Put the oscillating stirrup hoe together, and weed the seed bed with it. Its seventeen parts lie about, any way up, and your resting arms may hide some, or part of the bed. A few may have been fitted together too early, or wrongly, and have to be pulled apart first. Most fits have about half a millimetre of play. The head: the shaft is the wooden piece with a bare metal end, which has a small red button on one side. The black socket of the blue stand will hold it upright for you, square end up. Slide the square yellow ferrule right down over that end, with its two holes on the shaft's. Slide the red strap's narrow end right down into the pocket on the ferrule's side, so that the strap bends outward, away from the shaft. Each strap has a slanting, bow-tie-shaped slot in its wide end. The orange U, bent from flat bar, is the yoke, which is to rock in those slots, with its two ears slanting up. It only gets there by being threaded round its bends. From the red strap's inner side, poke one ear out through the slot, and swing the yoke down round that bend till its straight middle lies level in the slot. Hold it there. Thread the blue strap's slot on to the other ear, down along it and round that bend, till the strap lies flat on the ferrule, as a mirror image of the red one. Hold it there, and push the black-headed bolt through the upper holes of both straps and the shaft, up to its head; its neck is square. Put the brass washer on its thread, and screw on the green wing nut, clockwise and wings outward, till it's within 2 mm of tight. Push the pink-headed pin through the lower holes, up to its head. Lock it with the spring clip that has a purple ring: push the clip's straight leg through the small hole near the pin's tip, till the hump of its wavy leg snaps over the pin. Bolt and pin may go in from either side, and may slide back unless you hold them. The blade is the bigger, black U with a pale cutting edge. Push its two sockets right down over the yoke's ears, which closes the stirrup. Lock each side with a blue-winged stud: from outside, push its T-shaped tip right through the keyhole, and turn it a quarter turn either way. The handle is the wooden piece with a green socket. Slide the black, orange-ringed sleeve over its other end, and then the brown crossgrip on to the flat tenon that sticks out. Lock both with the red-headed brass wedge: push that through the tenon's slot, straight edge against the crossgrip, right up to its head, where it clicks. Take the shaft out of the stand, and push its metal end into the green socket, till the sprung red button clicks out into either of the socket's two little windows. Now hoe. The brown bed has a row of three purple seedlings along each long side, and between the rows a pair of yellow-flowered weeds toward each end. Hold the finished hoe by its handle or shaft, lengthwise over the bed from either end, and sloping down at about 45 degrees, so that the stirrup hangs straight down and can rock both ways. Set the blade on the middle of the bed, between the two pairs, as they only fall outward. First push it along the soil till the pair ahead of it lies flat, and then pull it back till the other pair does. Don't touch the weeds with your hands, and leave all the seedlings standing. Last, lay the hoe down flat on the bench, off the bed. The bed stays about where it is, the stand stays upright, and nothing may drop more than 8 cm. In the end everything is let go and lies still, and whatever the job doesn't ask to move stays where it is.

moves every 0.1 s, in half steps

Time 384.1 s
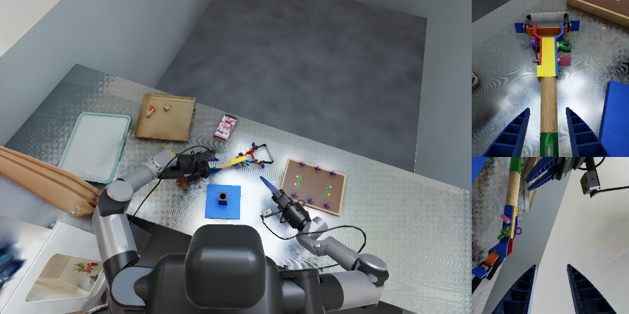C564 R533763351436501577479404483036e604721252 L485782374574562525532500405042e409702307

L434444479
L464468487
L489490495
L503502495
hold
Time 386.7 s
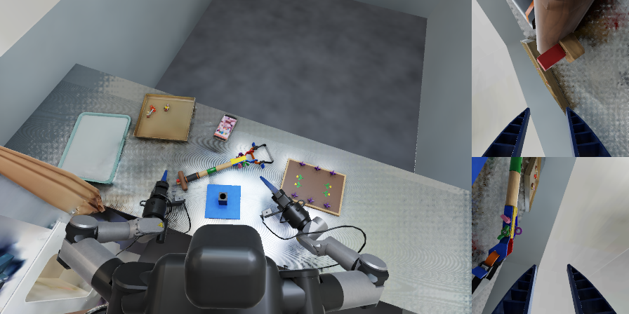C564 R533763351436501577479404483036e604721252 L423785364503531595457586473042e382714281

hold
hold
hold
hold
hold
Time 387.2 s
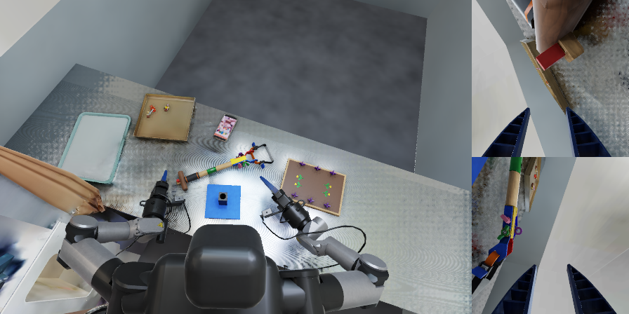C564 R533763351436501577479404483036e604721252 L422785364503531595457586473042e382714281

hold
hold
hold
hold
hold
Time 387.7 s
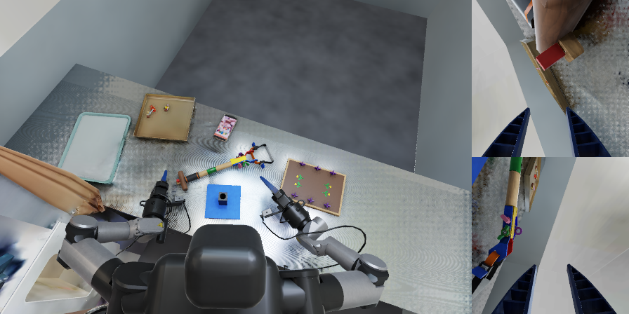C564 R533763351436501577479404483036e604721252 L422785364503531595457586473042e382714281

done
